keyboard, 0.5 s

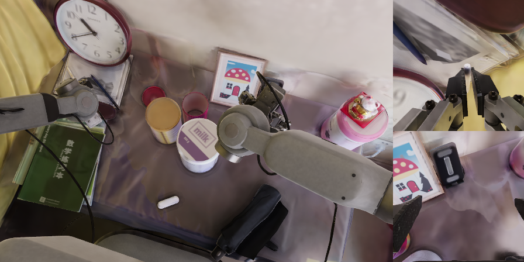R 192 839 311, 36 84 42, 79 -3 -61, 97. L -396 1018 461, -34 76 55, -85 -1 -53, 7. Camera 1090, 0 96 28, 100 0 0

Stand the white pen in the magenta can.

R> r1 w1 x1 L> r9 x7
